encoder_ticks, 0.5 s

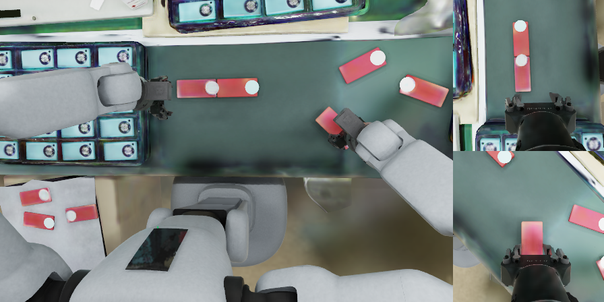R joints -111 -30 22 115 76 -22 -6, 295 -392 193, 11 9 -99, 72 -69 2, 54. L joints 130 72 -59 -107 -83 27 18, 381 88 242, -1 -11 -99, -100 2 1, 72. Camera 310 -189 1215, -8 12 -99, -1 -99 -12
782,1710,2295,3351,2909,1793,1983,54,3530,2872,1379,832,1100,2358,2249,72

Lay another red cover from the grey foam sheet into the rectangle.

678,1610,2434,3411,2922,1784,2038,13,3410,2820,1483,702,1131,2312,2246,72
